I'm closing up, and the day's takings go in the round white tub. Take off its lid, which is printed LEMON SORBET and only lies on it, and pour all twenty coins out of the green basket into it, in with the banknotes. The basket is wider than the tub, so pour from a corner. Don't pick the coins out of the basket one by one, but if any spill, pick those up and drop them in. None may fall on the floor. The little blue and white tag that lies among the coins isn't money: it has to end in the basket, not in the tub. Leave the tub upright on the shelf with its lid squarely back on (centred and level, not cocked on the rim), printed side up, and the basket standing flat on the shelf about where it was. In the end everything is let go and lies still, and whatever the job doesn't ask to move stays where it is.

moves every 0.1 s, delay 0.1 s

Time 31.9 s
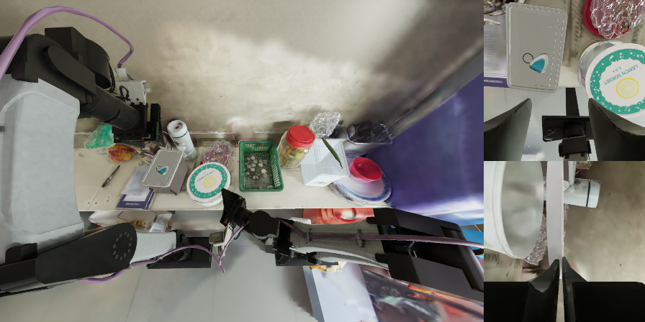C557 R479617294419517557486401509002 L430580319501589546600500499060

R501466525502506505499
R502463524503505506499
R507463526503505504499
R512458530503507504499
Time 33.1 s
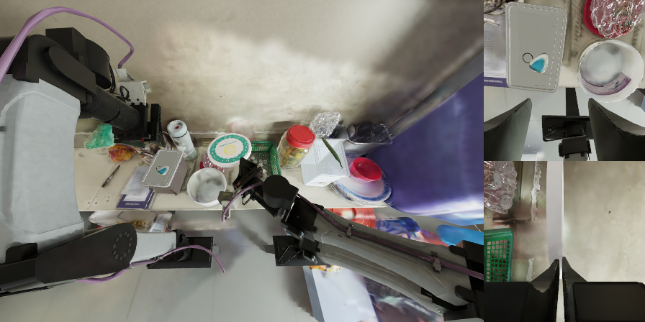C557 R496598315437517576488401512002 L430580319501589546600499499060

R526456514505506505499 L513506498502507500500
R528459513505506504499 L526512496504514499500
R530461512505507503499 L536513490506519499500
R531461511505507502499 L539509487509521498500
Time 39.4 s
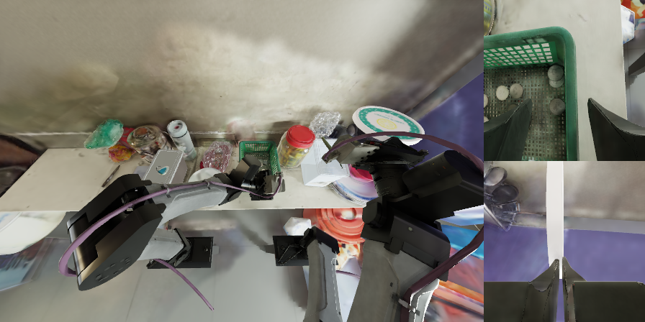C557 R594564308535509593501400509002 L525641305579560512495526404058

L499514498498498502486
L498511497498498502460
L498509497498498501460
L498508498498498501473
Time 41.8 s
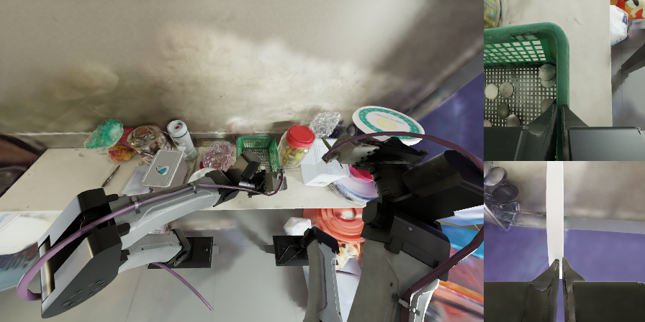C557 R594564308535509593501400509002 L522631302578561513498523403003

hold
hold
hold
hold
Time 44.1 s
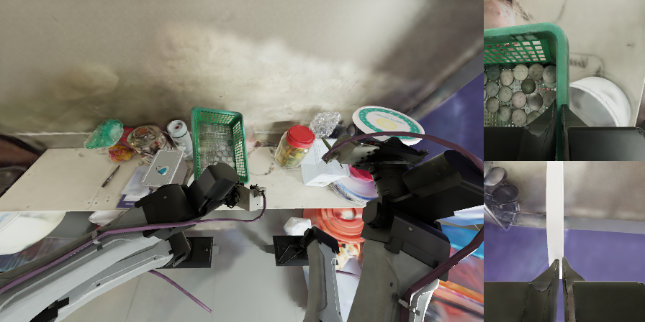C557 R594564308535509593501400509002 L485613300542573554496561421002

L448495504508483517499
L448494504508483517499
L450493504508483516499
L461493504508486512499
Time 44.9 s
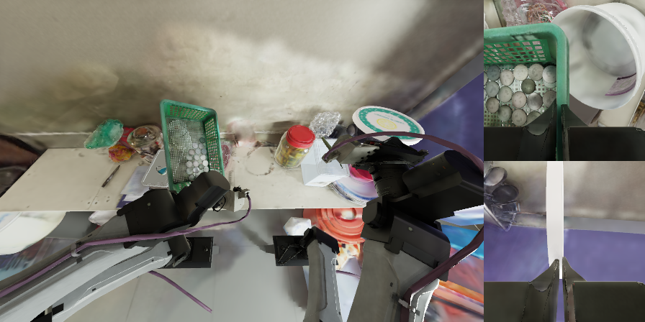C557 R594564308535509593501400509002 L465612300512575565493566425002

L470501501505489510499
L472504501505491512499
L473505501505492514499
L472508501505492517499
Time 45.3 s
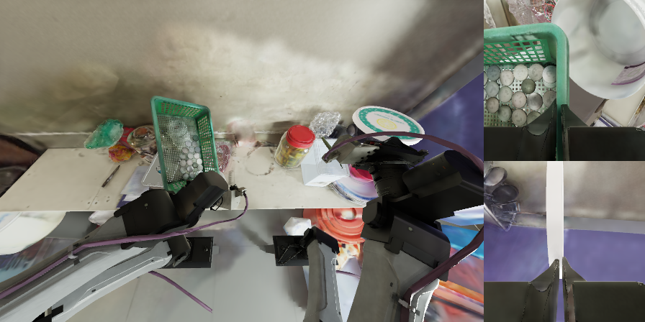C557 R594564308535509593501400509002 L461611300506573568493569428003

L473509501505493518499
L474509501505494517499
L478507500504495514499
L481506499503495512499
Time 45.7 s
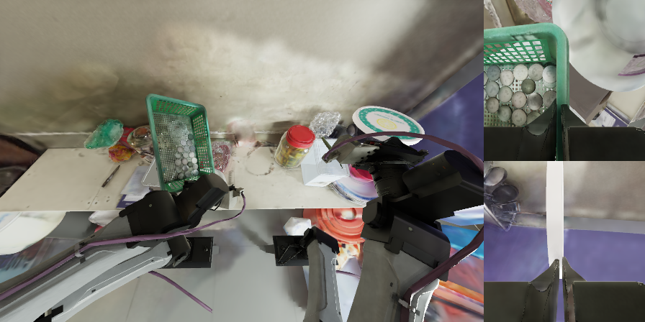C557 R594564308535509593501400509002 L457611301498570571490571430003

L484505499503495510499
L485505498502496509499
L485506498502496508499
L485506498502496508499
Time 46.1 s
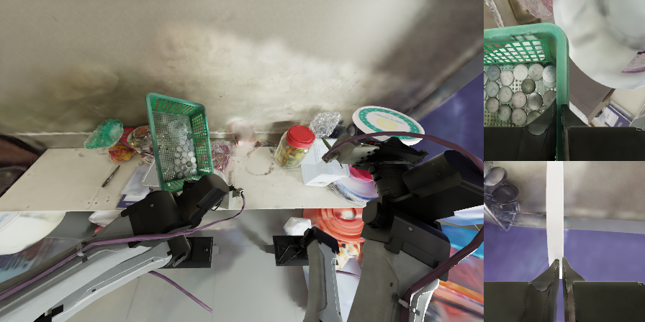C557 R594564308535509593501400509002 L457611301496569572488571431003

L487504498502496507499
L491501499502497504499
L495499500502498502499
L497500500
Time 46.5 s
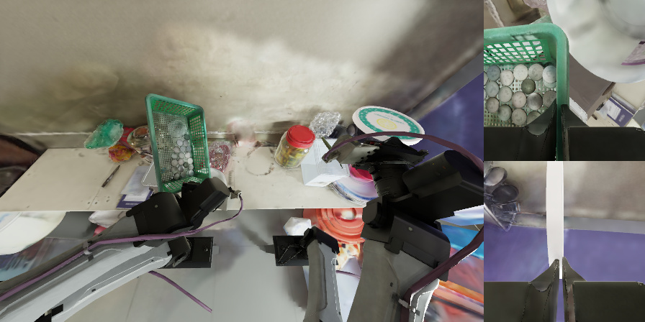C557 R594564308535509593501400509002 L454613301490568573485571431003

hold
hold
hold
hold
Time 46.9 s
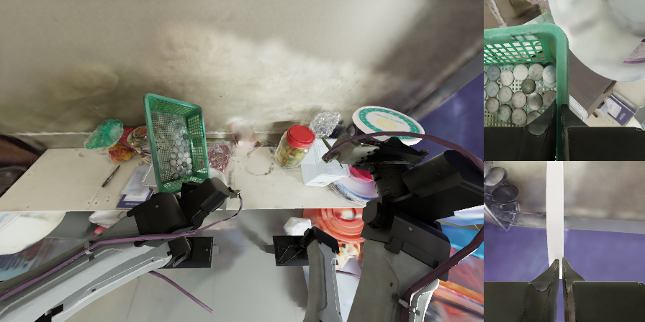C557 R594564308535509593501400509002 L453612301488567573485572432002

hold
L496502500501500506499
L491504500504500513499
L488504500506500518499
L486502501507499521499
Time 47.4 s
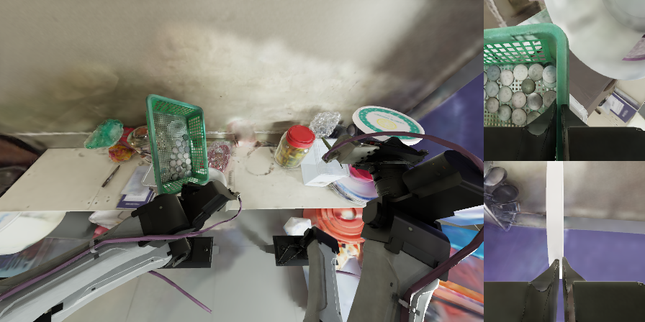C557 R594564308535509593501400509002 L452614301484565574480571433003

L486500503508499518499
L488499504508498515499
L490498505507499513499
L493497505507500511499
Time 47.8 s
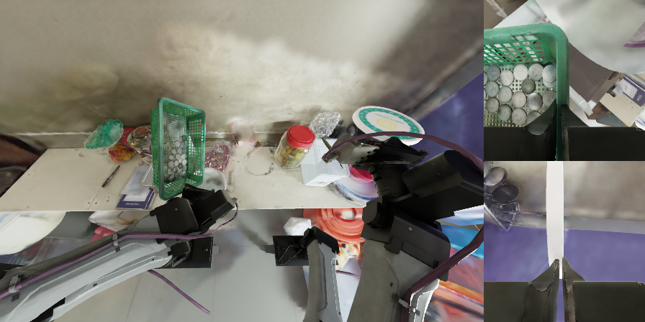C557 R594564308535509593501400509002 L448617301472558577467570436002

L496497504506500511499
L499496503505500511499
L502495503505500511499
L502495502505500510499
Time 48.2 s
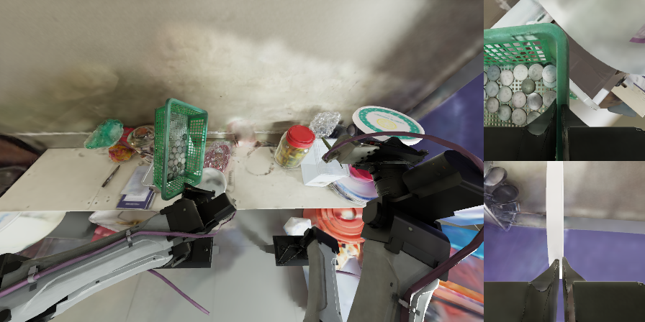C557 R594564308535509593501400509002 L447617301467551579459568439002

L501496501506499509499
L500497500506499509499
L500496500507499508499
L501495499507499508499
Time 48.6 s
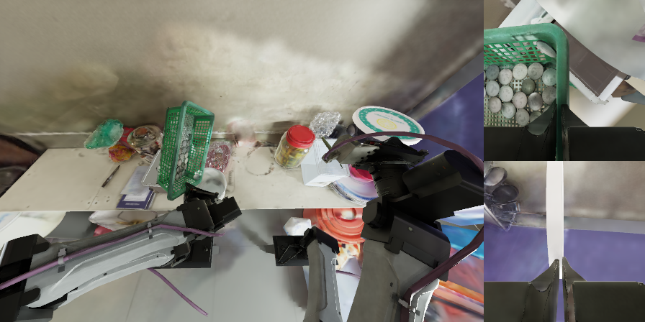C557 R594564308535509593501400509002 L448617302462545581450564441002

L504495498506499508499
L507494499506499507499
L510493499507499503499
L512493500507499500499
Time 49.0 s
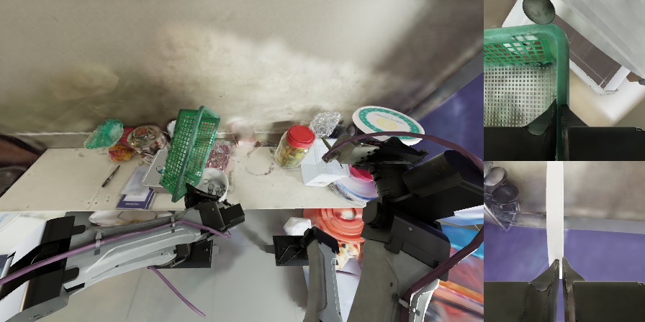C557 R594564308535509593501400509002 L448617301456536582440557443002

L514493500507498498499
L514494500506498498499
L512496500506498496499
L508498500505498493499
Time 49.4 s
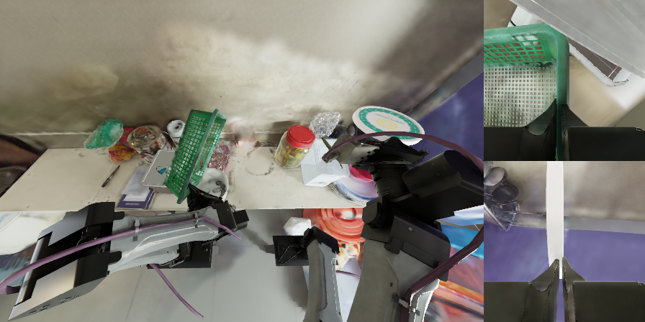C557 R594564308535509593501400509002 L451615300454529584435554446002

L506498501503498493499
L505498501502499494499
L505498501501499495499
L505499501500499495499
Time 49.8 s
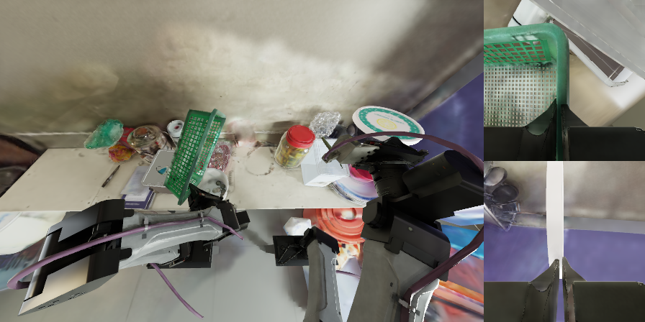C557 R594564308535509593501400509002 L452615300454527585437557447002

L504499501500499496499
hold
hold
L499502499
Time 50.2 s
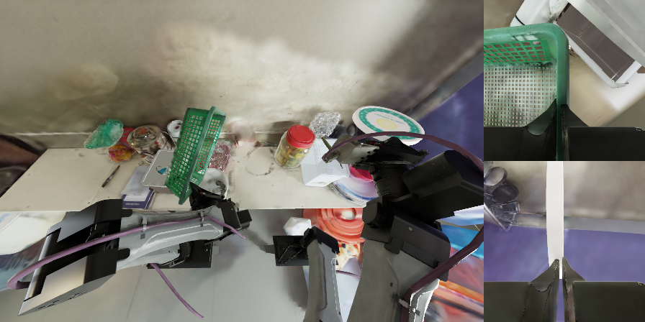C557 R594564308535509593501400509002 L453614300455528585439559448002

L499502499
hold
hold
hold
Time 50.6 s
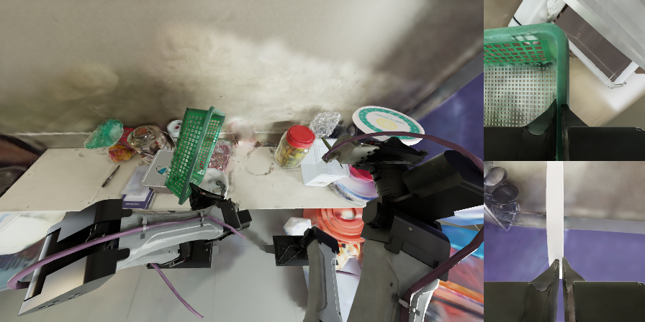C557 R594564308535509593501400509002 L453615300454529584439559447002

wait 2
L499498501498500493499
L498496501495500485499
L496495501493500481499
L495495502490501483499
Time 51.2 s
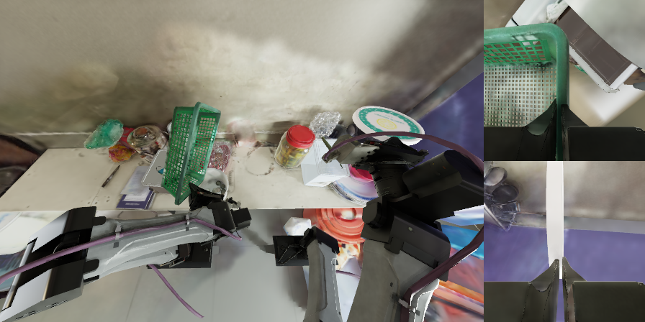C557 R594564308535509593501400509002 L452614300459535584449567447002

L496497502488502484499
L497497502488503484499
L501498501488503484499
L504500501488503484499
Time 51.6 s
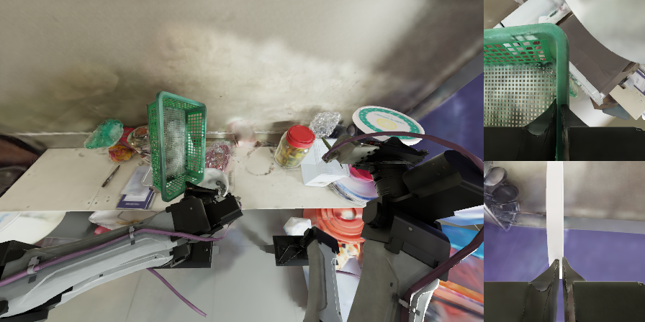C557 R594564308535509593501400509002 L450611300470551581468574441002

L510502499488504482499
L514502498489504480499
L520502497489505479499
L525503498490505478499
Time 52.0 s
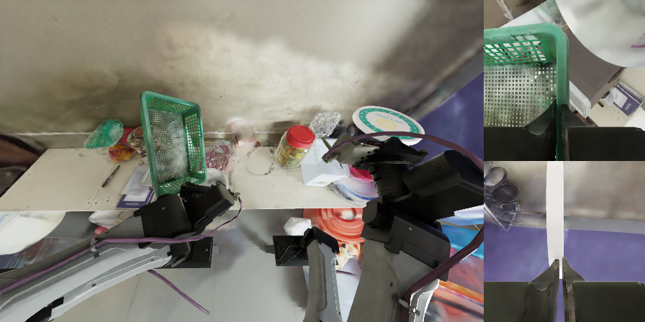C557 R594564308535509593501400509002 L452611299484564575483573434002

L533503499490508479499
L539503499491510479499
L544502501492512480499
L546502501493514482499
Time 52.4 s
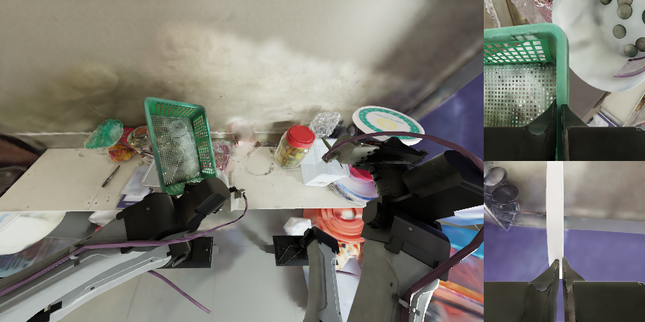C557 R594564308535509593501400509002 L462611299506570571497571430002

L547501502494515484499
L547501502494516485499
L548502501494517486499
L548503501494517486499
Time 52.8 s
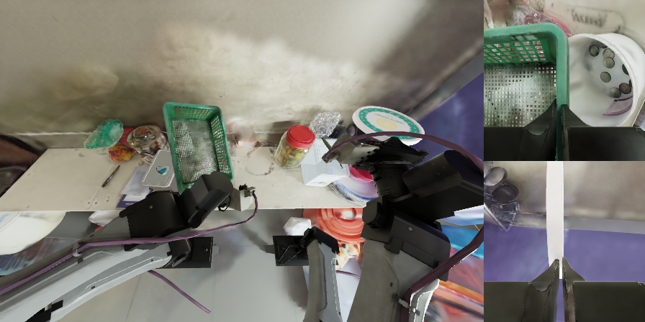C557 R594564308535509593501400509002 L476611300529570565502568427002

L547506501492517486499
L546510500491516487499
L545515499488516487499
L544519497486516488499
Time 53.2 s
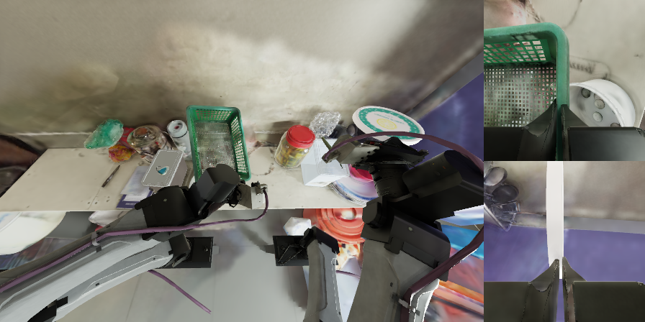C557 R594564308535509593501400509002 L490611301548567556504562422002

L542523496484514488499
L542526495482514487499
L541528494480513487499
L540529492479512487499
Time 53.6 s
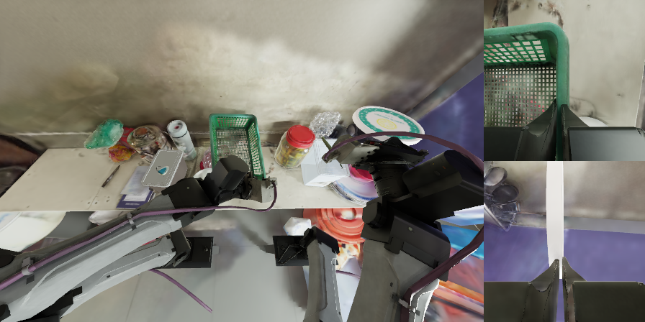C557 R594564308535509593501400509002 L504616303562566541503551414002

L539529491479512487499
L539528491479512487499
L531533493482511490499
L524537494486509492499
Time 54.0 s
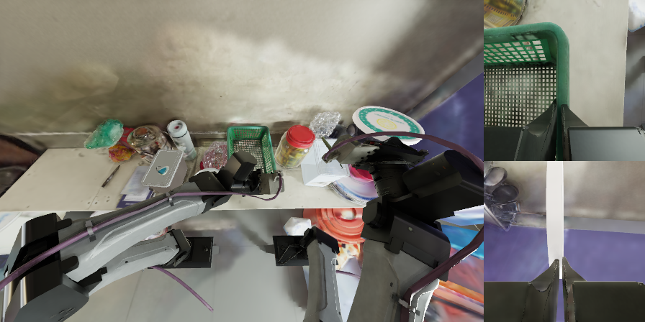C557 R594564308535509593501400509002 L516624303574563524501534406003

L513528494490507495499
L504533493492505499499
L501533496495504500499
L500535497496504501499
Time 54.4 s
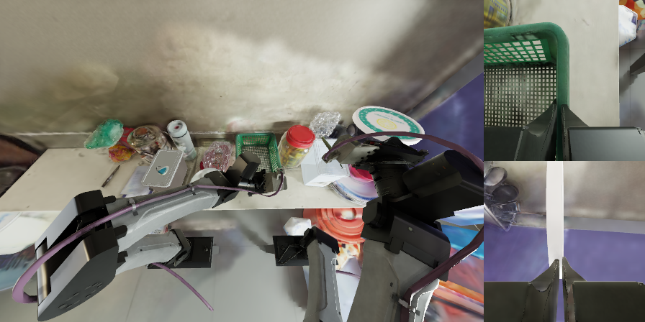C557 R594564308535509593501400509002 L523631304579560517499528404003

L497532496496503502499
L495528495496503502499
L495524495497503501499
L494524495497503501499
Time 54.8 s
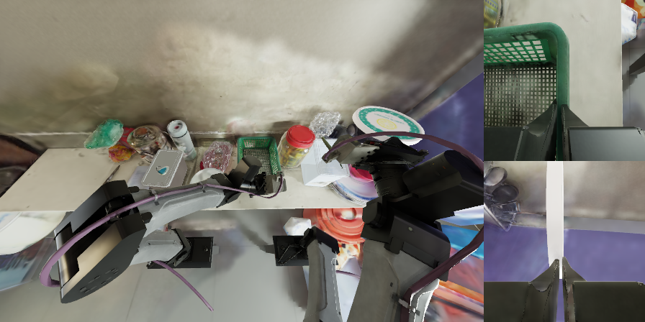C557 R594564308535509593501400509002 L524637304578560516499527404003

L494523494497503501499
L493522494497503501499
L494522494497503501499
L494521494497503501499
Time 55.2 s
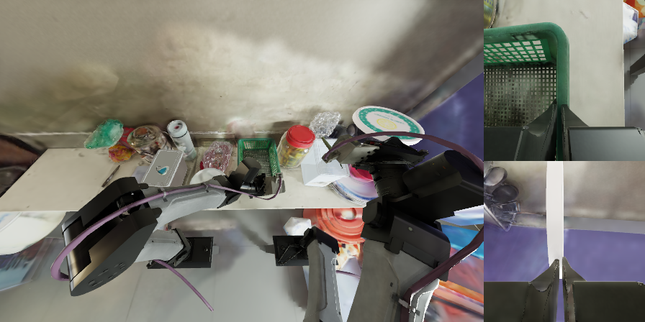C557 R594564308535509593501400509002 L524640304578560516499527404003

L494520494497503502499
L493518494497503501499
L494515494497503501540
L494514494497503501540
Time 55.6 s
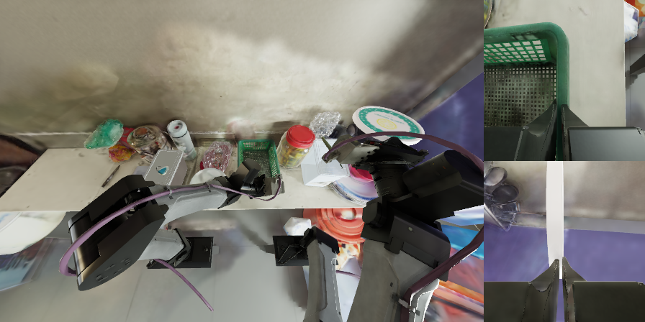C557 R594564308535509593501400509002 L524642304578560516499527404009

L494514493497503501540
L494514493497503501520
L493514493497503502513
L493514493497503502500
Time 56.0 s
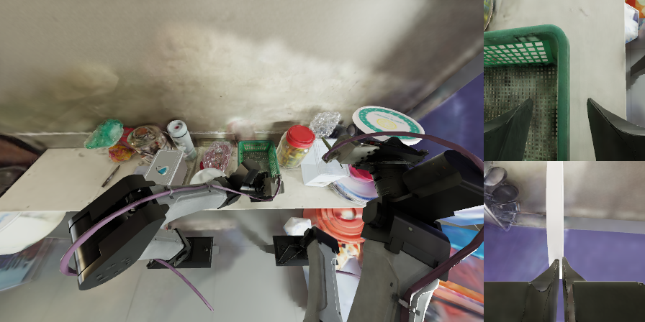C557 R594564308535509593501400509002 L524643304579560515499526404058

L496509495498502501500
L498505497
hold
hold
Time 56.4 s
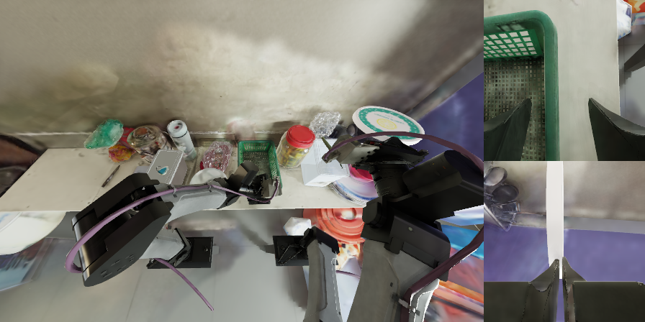C557 R594564308535509593501400509002 L522646303578561512497524403060

hold
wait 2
R492501506500497500499 L494486497
R485502512500494500499 L489473494
R480503517500491500499 L486458492
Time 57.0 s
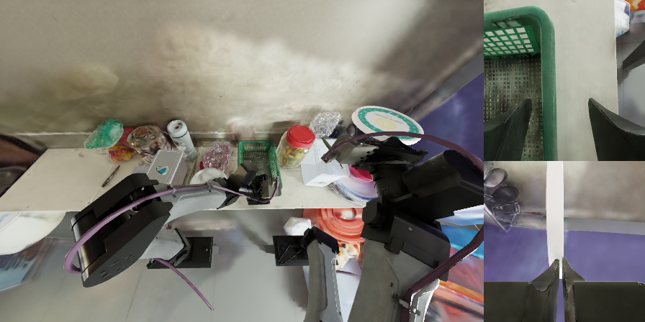C557 R592564309533509594501400509002 L521646302577563511496522402060

R487504512500495500499 L494459497504501496500
R487505512500495501499 L493458499504501496500
R484507513499495501499 L488458497503500497500
R480509515499493501499 L487447498504500495500
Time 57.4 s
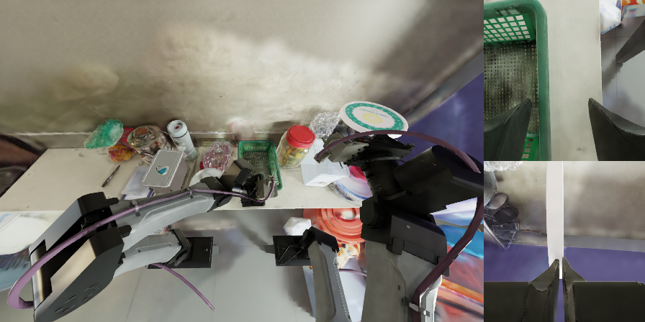C557 R586564313524508597499400508002 L514639298575566510496519402060

R487509511499496501499 L496450503506501493500
R486510510499496501499 L493452506505497494500
R482512512498494501499 L484456505502494497500
R479514514498493501499 L480453506502491497500
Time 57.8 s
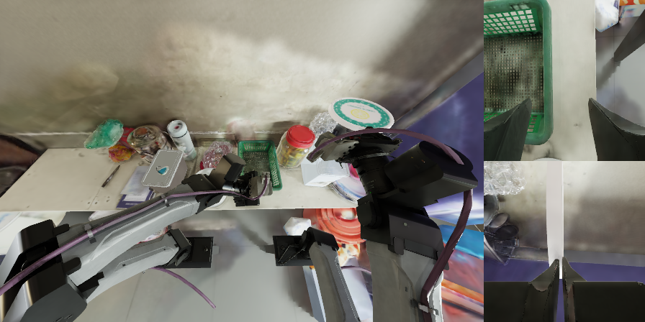C557 R580563317516507598498400507002 L508629296575565511498519402060

R474516516498492501499 L479451512502486496500
R468517516497490501499 L475456515500482496500
R464518515497490501499 L470462517497478498500
R464517513497490501499 L468463517497476498500
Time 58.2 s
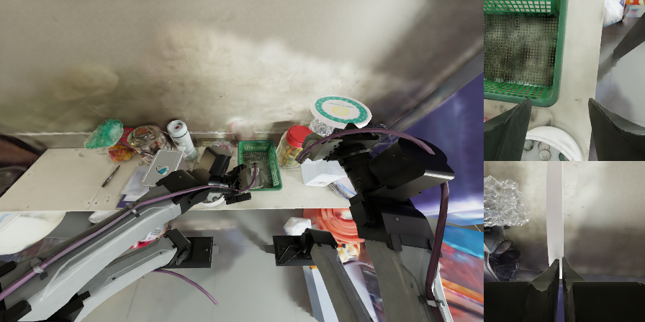C557 R569565322502507600497400507002 L498620298572566519511516402060

R463517510498490501499 L468462517497475499500
R463517507498491501499 L467461517497474499500
R462518504497491501499 L466462517497474499500
R463518502497491501499 L465463516498474499500
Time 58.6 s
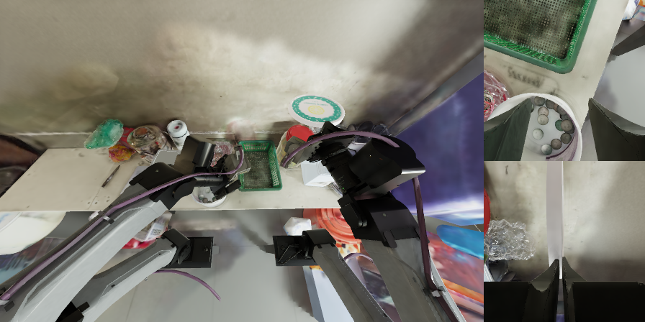C557 R555567325487508599497400507002 L487614302564571530534509407060

R463518500498491500499 L465463515498475499500
R463519499498491500499 L465463515498475500500
R463521498497492500499 L464464515498475500500
R463522498497492500499 L464466515497475501500
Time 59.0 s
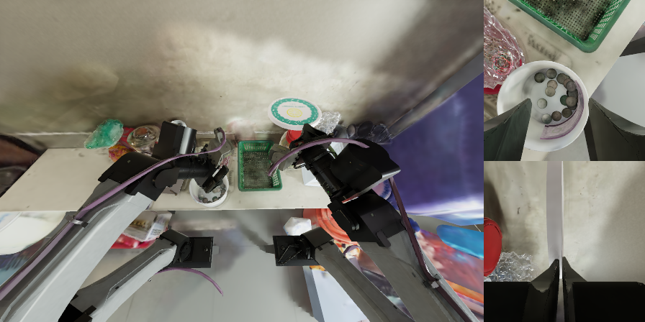C557 R541569325473508596496400507002 L475606306554574540557504418060

R463524497497493500499 L463468514497475501500
R464525497497493500499 L463468514497475501500
R465526496497493499499 L463468514497475502500
R466527495498493499499 L463469513497475502500
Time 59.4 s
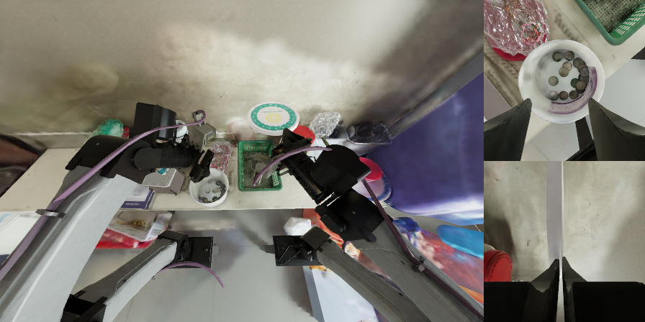C557 R526573324461508592496400507002 L463600309541579546576499435060

R465528493498493499499 L462469513497475502500
R465530492497493499499 L461470512497475503500
R466531491497493499499 L461469512497475503500
R468531490497493499499 L461470511497475503500
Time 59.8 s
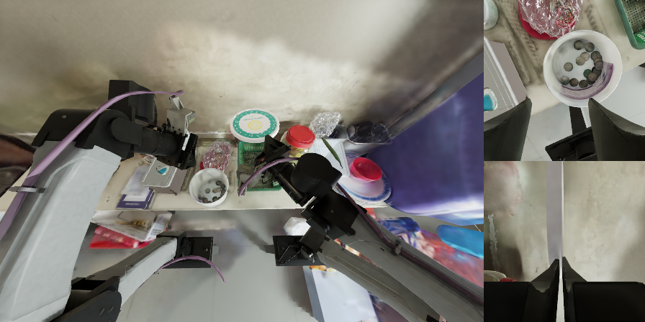C557 R513578322450508586495400507002 L451593313527584548590497456060

R469533489497493498499 L461470511497475503500
R469533488498494498499 L461471510497475504500
R470535486498494498499 L460471510497474504500
R472536486497494498499 L460472509496474504500
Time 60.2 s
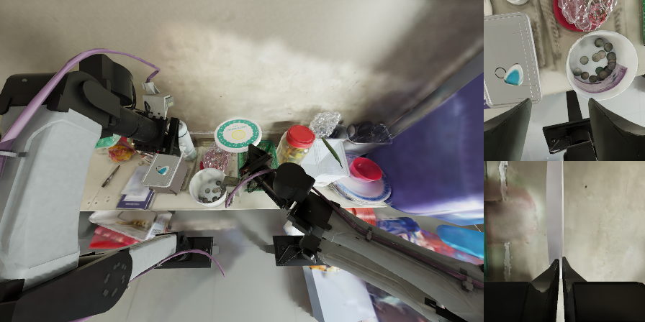C557 R500586319442509581494400507002 L439586317513588546598497479060

R475537484497494498499 L472478506499481504500
R476538482497494498499 L485485503501488503500
R479539478498494498499 L494489498502494503500
R481539476498494498499 L495489497502495502500
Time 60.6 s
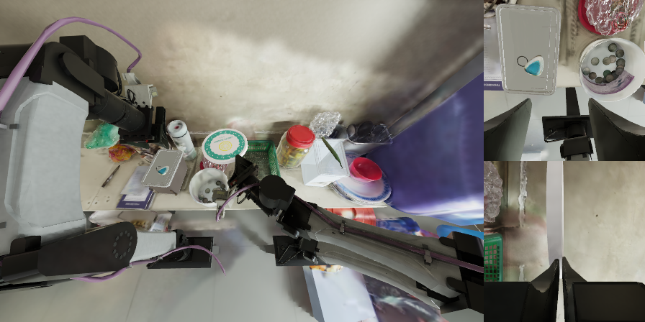C557 R490595314434510575493400507002 L432582320504590544600498495060

R485539474498494497499 L496490498502496502500
R487539472497494497499 L496490498502496502500
R491536473498495497499 L497492499502497502500
R494532475498496498499 L498496498
